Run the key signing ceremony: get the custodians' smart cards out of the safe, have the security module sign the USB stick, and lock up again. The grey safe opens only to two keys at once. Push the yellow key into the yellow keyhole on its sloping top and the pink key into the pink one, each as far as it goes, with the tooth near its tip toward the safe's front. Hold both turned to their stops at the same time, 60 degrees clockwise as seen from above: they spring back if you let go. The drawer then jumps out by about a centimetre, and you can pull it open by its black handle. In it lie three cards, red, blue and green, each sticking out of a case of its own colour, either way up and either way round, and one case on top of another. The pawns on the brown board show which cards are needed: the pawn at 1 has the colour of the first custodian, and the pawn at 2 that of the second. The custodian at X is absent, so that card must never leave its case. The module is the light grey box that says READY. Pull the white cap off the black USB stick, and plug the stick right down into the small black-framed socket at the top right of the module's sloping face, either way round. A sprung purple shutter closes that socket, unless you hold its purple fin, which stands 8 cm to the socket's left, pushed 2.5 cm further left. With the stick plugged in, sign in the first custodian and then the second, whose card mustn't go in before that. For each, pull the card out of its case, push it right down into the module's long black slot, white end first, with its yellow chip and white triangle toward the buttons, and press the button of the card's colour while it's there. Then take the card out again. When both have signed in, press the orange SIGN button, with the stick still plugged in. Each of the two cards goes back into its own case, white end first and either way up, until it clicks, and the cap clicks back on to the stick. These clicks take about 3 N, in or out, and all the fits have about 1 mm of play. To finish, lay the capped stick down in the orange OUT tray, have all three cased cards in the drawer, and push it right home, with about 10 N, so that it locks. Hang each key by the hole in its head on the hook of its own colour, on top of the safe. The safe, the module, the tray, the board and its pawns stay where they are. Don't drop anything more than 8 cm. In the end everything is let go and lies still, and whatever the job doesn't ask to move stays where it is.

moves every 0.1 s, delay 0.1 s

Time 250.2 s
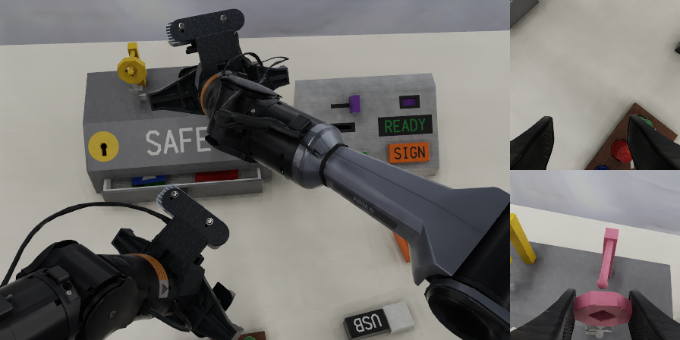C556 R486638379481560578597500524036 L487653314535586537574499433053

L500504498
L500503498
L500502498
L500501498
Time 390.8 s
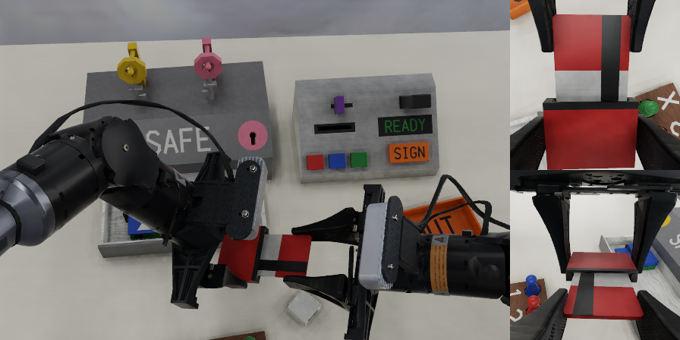C556 R509641317411539524521488597047 L497647320551586501481512403063

R493502504 L501499501
R493502503 L501499501
R493502504
R492502504
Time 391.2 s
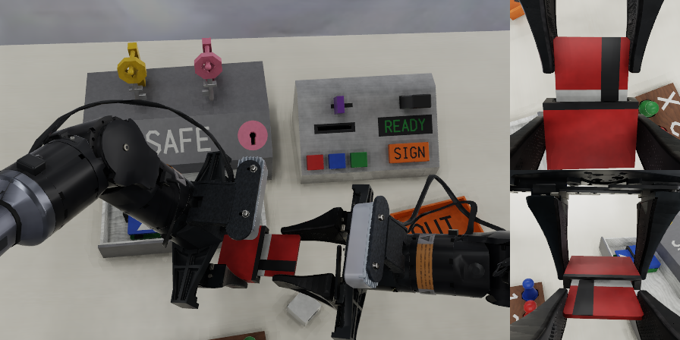C556 R506642317411539524521488597047 L497647320551586501481512403063

R491503504
R493502504
R496501503
R498500501
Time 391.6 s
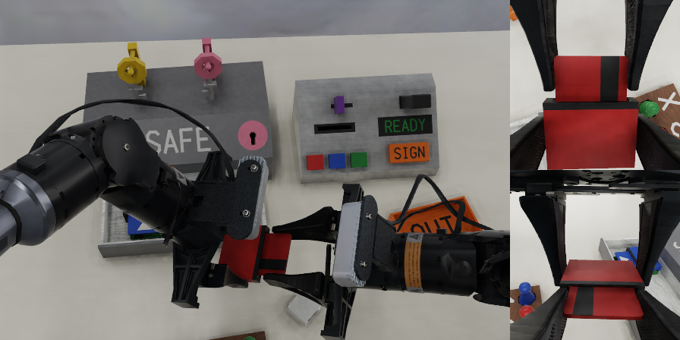C556 R504643318411538524521488597047 L498647320551586501481512403063

R498500501
R498500501
hold
hold
hold
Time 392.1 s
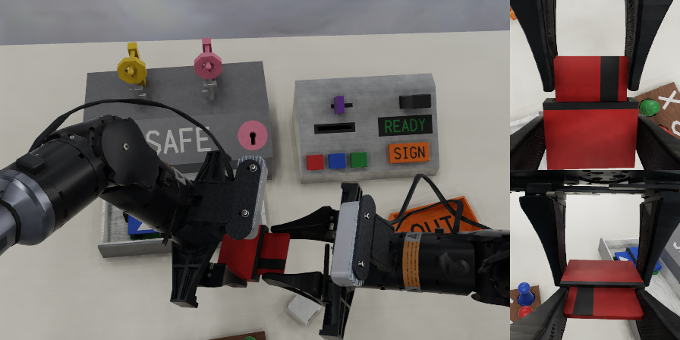C556 R504643318411539524521488597047 L497647320551586501481513403063

hold
R500500500500500501516
R500500500500500501516
R500500500500500501514
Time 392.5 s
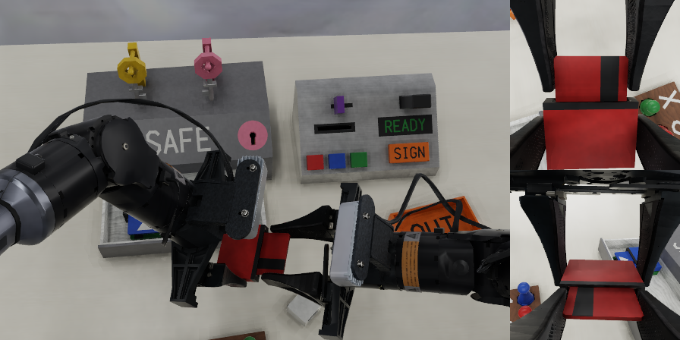C556 R504644318411539524520487597054 L498646320551586501481513403063

R501497501
R501497500 L498501500
R500497500 L498501500
R500497499 L498501500
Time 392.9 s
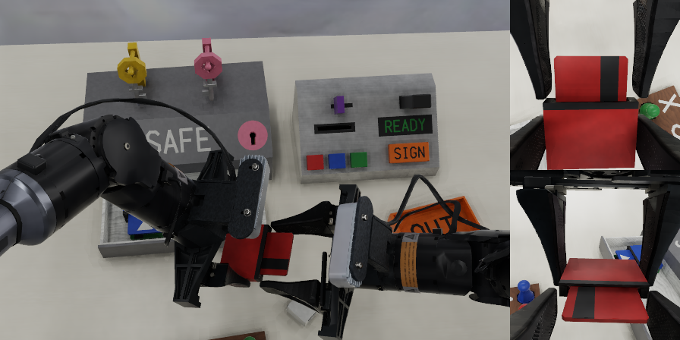C556 R504644318411539524520488597062 L498646320552585501481513403063

R511493496 L498501500
R523488492 L498501500
R531489494499503500500
R532493496498505498500
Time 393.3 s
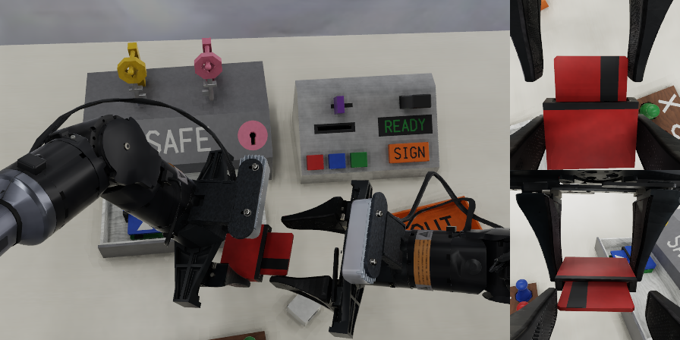C556 R508642319411538525522487597062 L498646320552585501481513403063

R521497498498504498500 L498504505498492502490
R511500498 L497508509496485503490
R505501497 L497510513495479503490
R503502497 L497511514495477503490
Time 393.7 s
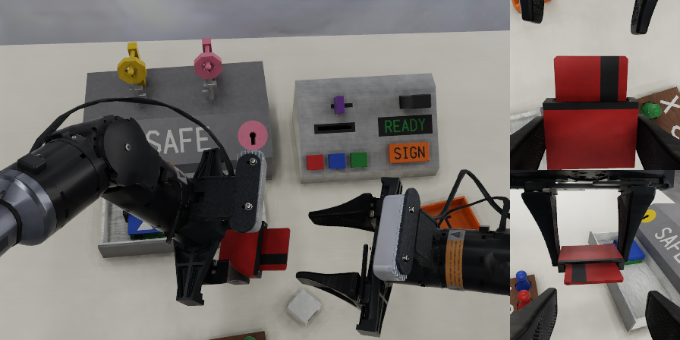C556 R514640319412539528525488596062 L497647321550586504490510401063

R503502497 L497513514495477503490
R503502497 L497514514494477503490
R512505507498508498500 L497514514494477504490
R520509517497515496500 L497514513494477504490
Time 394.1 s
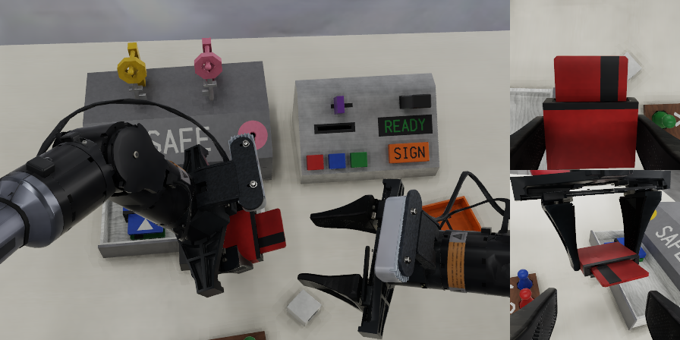C556 R514640318413539528525488596062 L496649326546588511516505401063

R527512524496521495500 L498513514494476503490
R531513528495524495500 L498511516495476503490
R532513530495524495500 L499510517496477503490
R532514531494524495500 L499510517496477503490
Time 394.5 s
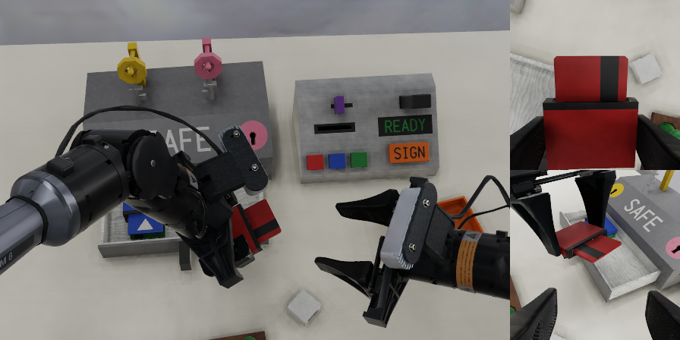C556 R522644325422545543543489590062 L494653329538591516541498409063

R532514531494524495500 L499510517496477503490
R533514530493524495500 L498510517496477503490
R533514530493523495500 L498510517496477503490
R533514532493523495500 L498510516496477503490
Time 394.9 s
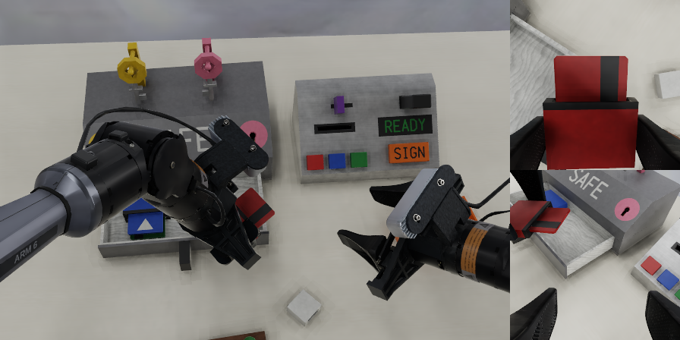C556 R531648334438553558564492576062 L493657334529594519564496423063

R533514533492523495500 L499510516496477503490
R533515532491522495500 L498510515495477503490
R534515532491522496500 L498510514495477503490
R533515531491522497500 L497511513494478503490
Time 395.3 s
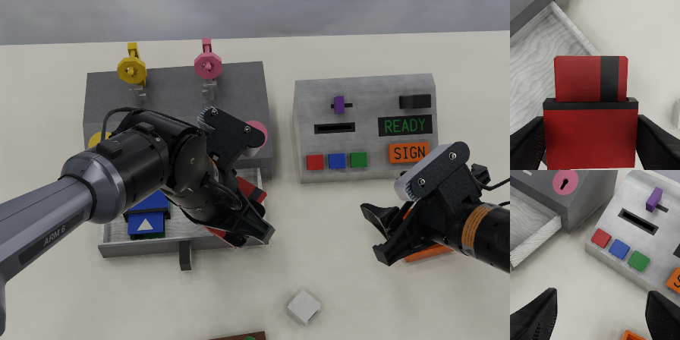C556 R541652344456561566580494559062 L492660339521595521582494443063

R533515531490523498500 L497511512494478503490
R532514530490522498500 L497511512494478504490
R532514529489522498500 L495511513494477504490
R532515528489521498500 L494511514494477504490
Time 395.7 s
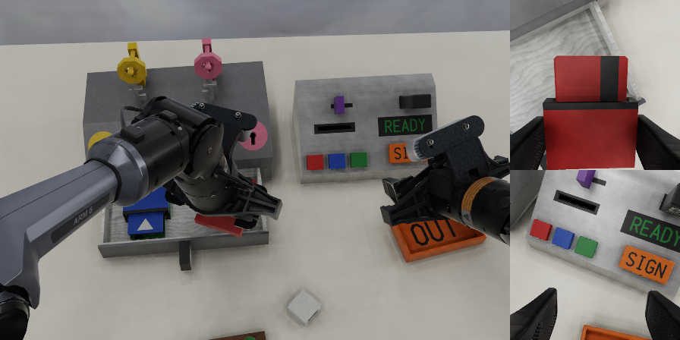C556 R551656353474569568592497538062 L490663343513597519594494467063

R532515528490521499500 L494511513494477504490
R532515528490522500500 L494511513494477504490
R528518526491520501500 L494513512495479504490
R523521524491517501500 L494515511495481504490
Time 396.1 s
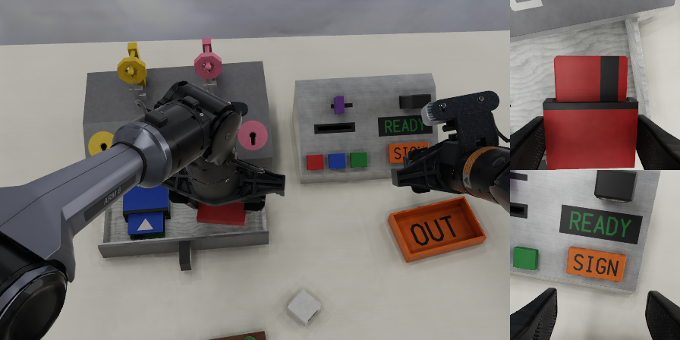C556 R560661363490576564599500516062 L489666347505599515600496492063

R514523521494510500500 L495518508497486503490
R507522518497505500500 L496519506498491502490
R503517514 L496515503499495502490
R501512512 L497514503
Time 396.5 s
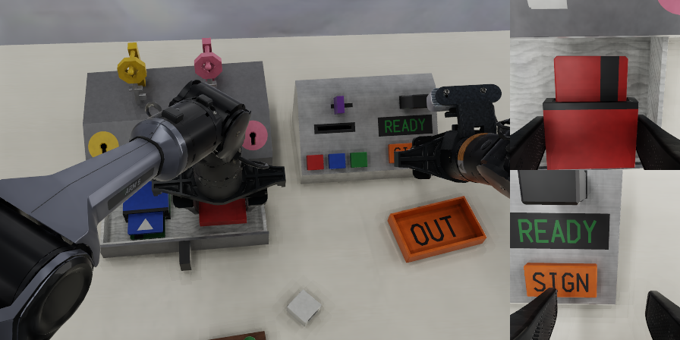C556 R565668368497580560600501504062 L489671349500599512600499507063

R499508511 L498514503
R498506510 L499514503
R498505509 L499514502
R498505509 L498513502
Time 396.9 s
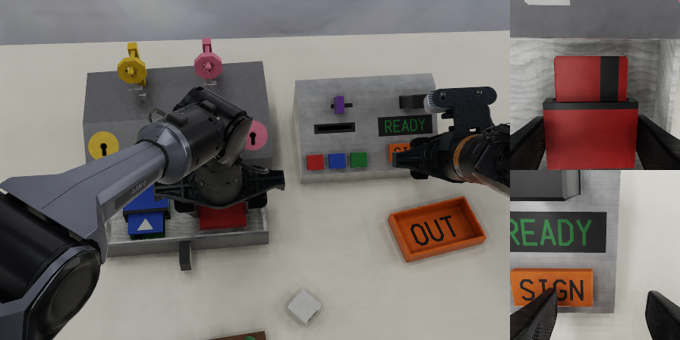C556 R565671370498580559600500503062 L488674349500599512600499509063

R498503508 L498513502
R498502506 L498513502
R498501506 L498513501
R498501505 L498510501
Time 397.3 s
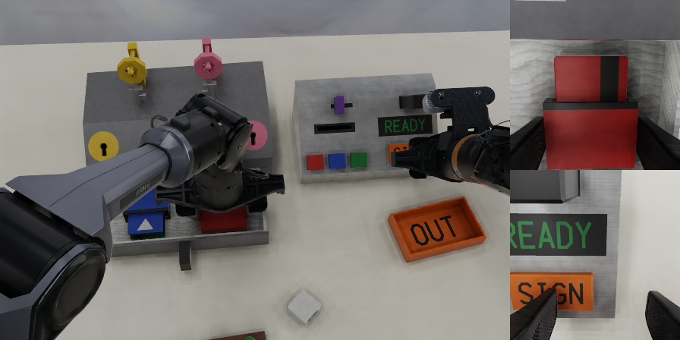C556 R565671371498580560600500503062 L489677350500599512600499509063

R498501505 L498507501
R498501505 L498505501
R498501504 L498504501
R499500503 L497504501
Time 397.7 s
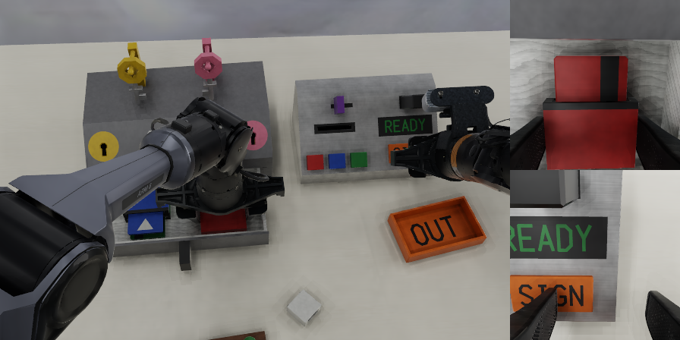C556 R565672372498580560600500503062 L488678350500599512600499509063

L498504501
L499503500
hold
hold
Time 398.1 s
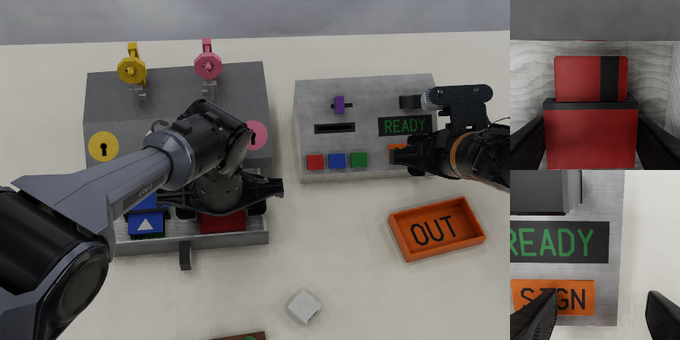C556 R565671372497580560600500504062 L488679350499599512600500509063

hold
hold
R500501500500500500492 L499501500499500500514
R500501499499500500492 L499501500499500500511
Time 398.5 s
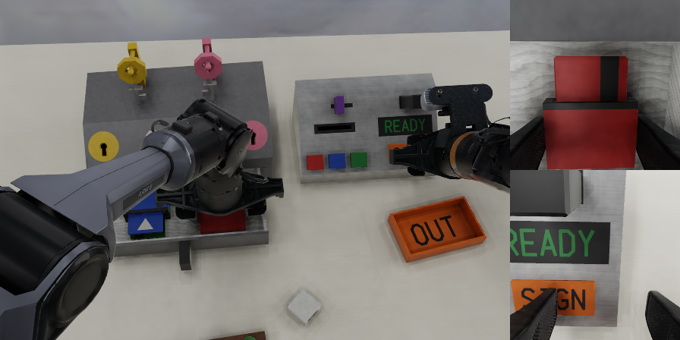C556 R565671372497580560600500504060 L488679350499599512600500509063

L499501500500501500509
R502501499
R502501499
R502501499
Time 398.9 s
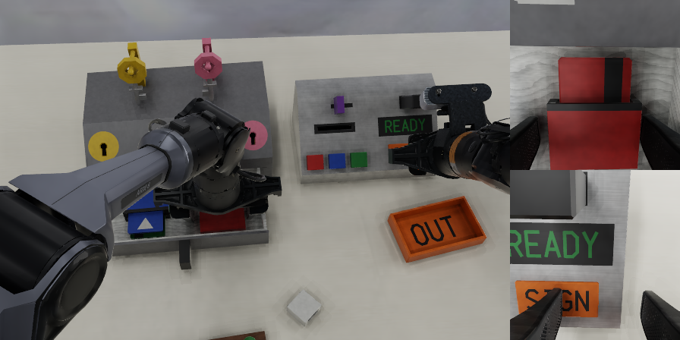C556 R564671373496580560600501505055 L488679350499599512600500509073

R502490490 L500492499
R501479482 L500484498
R497468475499499498500 L498472494501500501500
R492461471499498497500 L498460491503499501500
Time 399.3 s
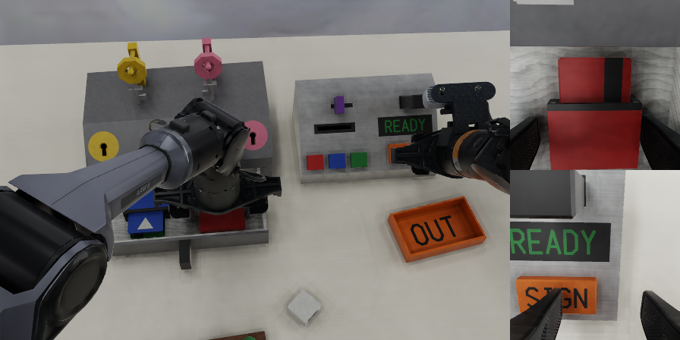C556 R565668370497580560600500504055 L487678350499599512600500509073

R487462487500498498500 L493457482508499502500
R485466503501497499500 L487461473513498504500
R486470514 L484469469515498504500
R485470524503498502500 L485475472518498502500
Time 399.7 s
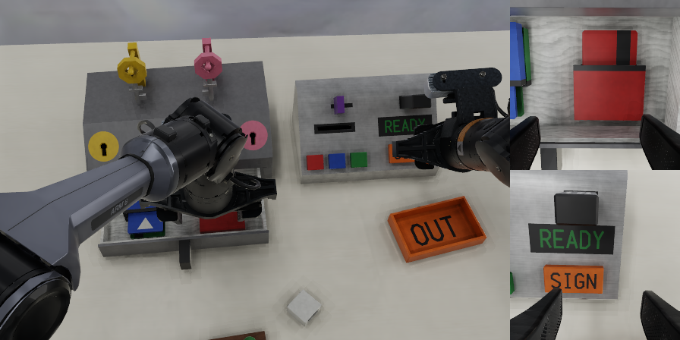C556 R562658368499581559600498505055 L484668343494598519599504509073

R485472530504498503500 L486479475520499500500
R486479528503498502500 L489483480518500499500
R490489517 L490498482518501497500
R493496506 L491512483518503496500
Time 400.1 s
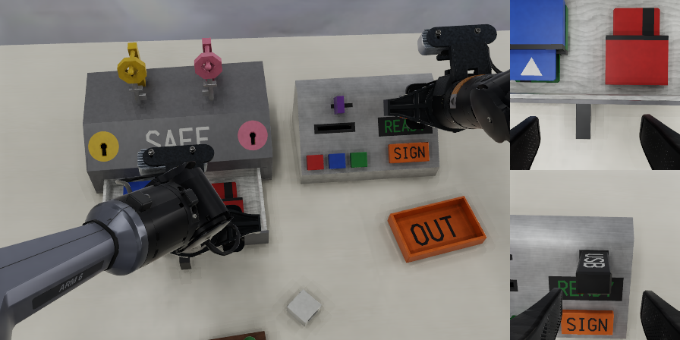C556 R559650377497578562600500505055 L478664334490593536599507510073

R495499500 L495512489514502495500
R496498499 L501518499508501495500
R496498499 L504523508504500495500
R496497500 L504527509502500496500
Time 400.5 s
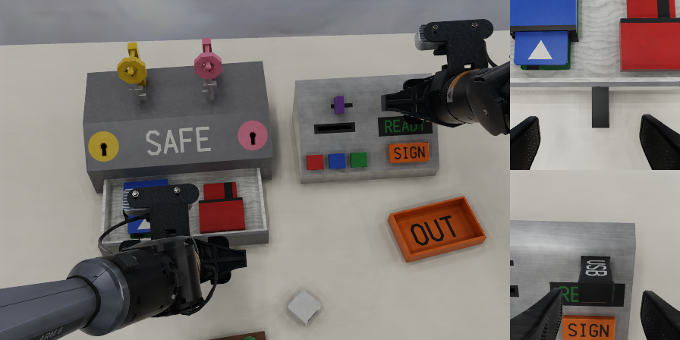C556 R558650378497579562600500505055 L476671330493588547600503509073

R496497500 L502519515501499497500
R497497500 L501507523
R499498500 L500498535
R500498500 L501494544
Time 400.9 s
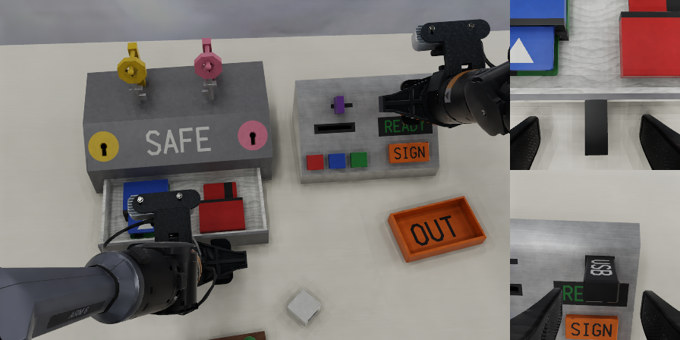C556 R558650378496579561600500506055 L476678334495588547600501509073

R500498500 L502494538
R500498500 L501494537
L500494535
L501494530
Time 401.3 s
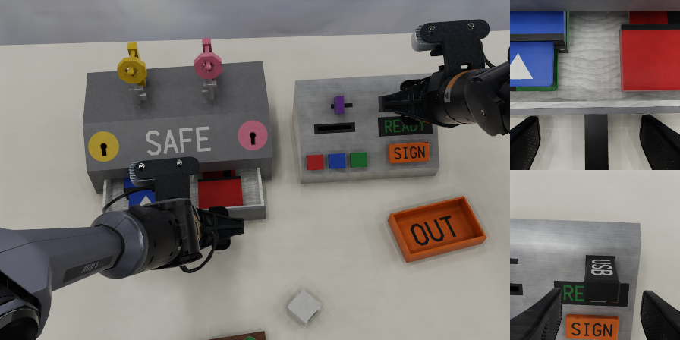C556 R557650378496579561600500506054 L475678346495588547600501508073

L501493527
L501493524
L500493523
L500492518
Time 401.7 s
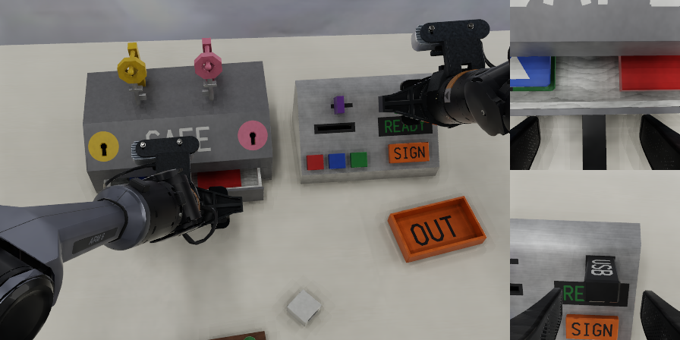C556 R557650378496579562600500506054 L474679353496589546600501508073

L500492516
L500492515
L500492516
L500492514
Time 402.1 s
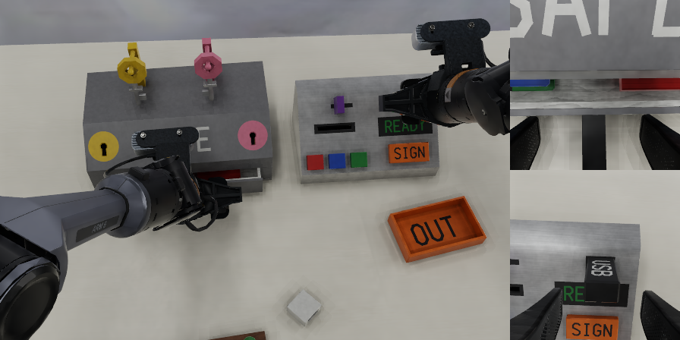C556 R557649378496579562600500506054 L474679356496589546600501508073

L500492514
L500492515
L500491517503499499500
L500490516503499498500
